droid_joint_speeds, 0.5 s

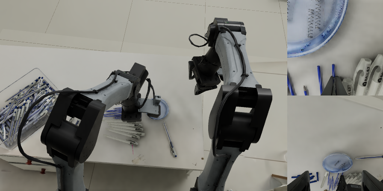R joints -7 116 104 -82 -13 72, 371 -200 138, -5 23 -97, -98 -18 1, 60. L joints -27 114 73 -48 7 64, 308 10 14, -4 -11 -99, -100 3 3, 2. Camera -35 -16 839, 46 -1 -89, -2 -100 0

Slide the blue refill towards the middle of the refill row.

[0.00, 0.00, 0.00, 0.00, 0.00, 0.00, 0.39, 0.07, 0.00, -0.04, 0.02, 0.01, 0.05, 1.00]
